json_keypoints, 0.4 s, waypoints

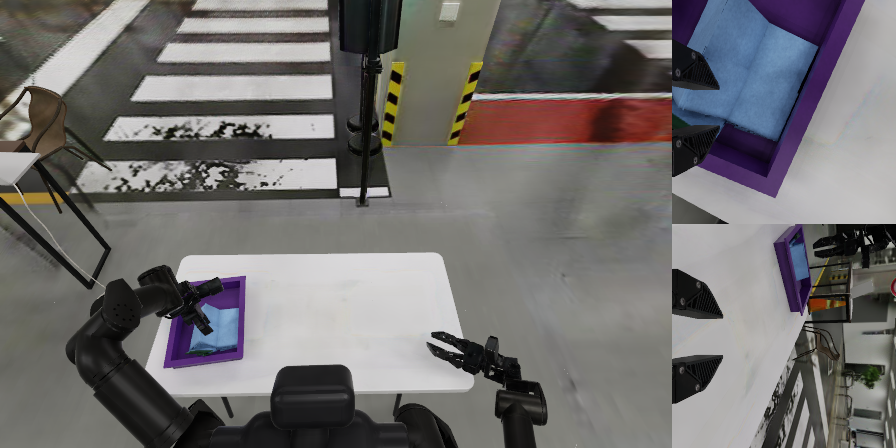R 349 -384 182, 55 80 -25, 83 -56 0, 34. L 431 390 141, 1 -13 -99, -86 -51 6, 33. Camera -105 -48 1313, 65 -2 -76, -2 -100 0
{"right": {"points": [283.3, -479.8, 212.2, 326.4, -368.5, 182.2, 371.0, -399.0, 182.1]}, "left": {"points": [429.7, 405.4, 260.2, 408.1, 376.4, 142.8, 453.5, 403.3, 139.7]}}

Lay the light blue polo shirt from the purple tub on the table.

{"right": {"points": [283.1, -479.7, 212.1, 326.2, -368.5, 182.0, 370.8, -398.9, 182.0]}, "left": {"points": [438.8, 349.1, 191.6, 392.2, 339.8, 78.2, 444.6, 345.2, 68.8]}}
